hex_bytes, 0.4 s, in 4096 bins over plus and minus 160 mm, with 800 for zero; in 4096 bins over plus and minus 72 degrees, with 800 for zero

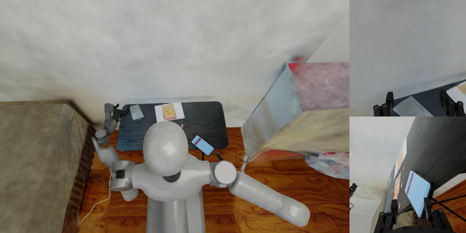R 261 1180 335, -54 12 83, 36 92 11, 41. L -356 1002 603, 24 26 94, 97 -3 -24, 70. Camera 1228, -2 88 47, 100 2 0

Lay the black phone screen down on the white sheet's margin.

73D97A83A8DD6CD9E76D0800800800800800800000
